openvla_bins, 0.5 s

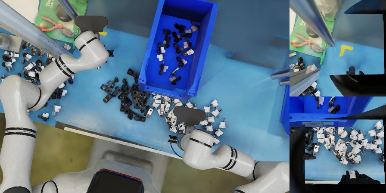R 127 164 908, -2 13 99, 98 19 -1, 22. L -163 -165 941, -6 -12 99, 100 -2 6, 38. Camera 979, 0 -5 -100

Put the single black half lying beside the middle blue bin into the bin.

124 118 123 132 130 126 0 128 126 137 128 128 128 155
